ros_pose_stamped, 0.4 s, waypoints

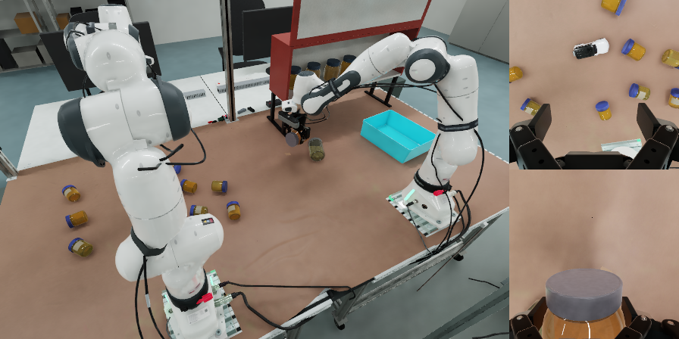R 515 -173 115, 0 4 -100, 96 29 1, 86. L 540 516 419, -5 7 -100, -24 -97 -6, 88. Camera -399 491 950, 66 -31 -69, -42 -91 1
right_pose: {position: {x: 0.5146, y: -0.1730, z: 0.1148}, orientation: {x: -0.597, y: -0.802, z: -0.016, w: 0.013}}
right_gripper: {position: 0.0863}
left_pose: {position: {x: 0.5400, y: 0.5156, z: 0.4186}, orientation: {x: -0.992, y: 0.119, z: 0.027, w: 0.033}}
left_gripper: {position: 0.0882}

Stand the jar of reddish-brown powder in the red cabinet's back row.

right_pose: {position: {x: 0.5734, y: -0.3431, z: 0.1751}, orientation: {x: -0.732, y: -0.652, z: -0.191, w: 0.036}}
right_gripper: {position: 0.0461}
